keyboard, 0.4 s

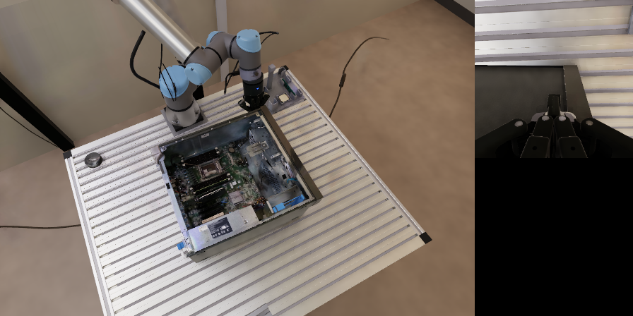R 70 875 656, 9 97 -23, 91 1 41, 0. Camera 997, 0 89 46, 100 0 0

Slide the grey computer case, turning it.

> d20 f1 s11 e2
